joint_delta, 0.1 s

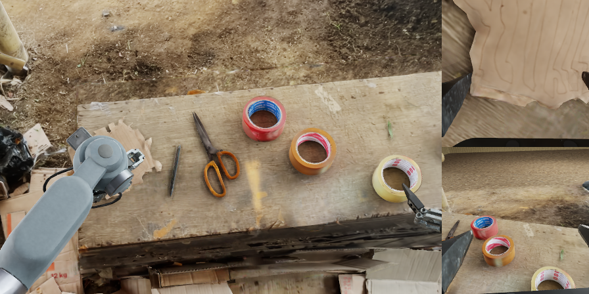R joints -101 62 71 135 41 -34 -23, 417 -322 275, 92 26 -28, 27 -96 -1, 101. L joints -4 -45 53 -79 -147 13 -64, 592 261 8, 27 3 -96, 58 -81 14, 101. Camera 112 93 1192, 41 -6 -91, -14 -99 0

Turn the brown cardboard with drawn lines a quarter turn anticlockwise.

L506444470546514502477500
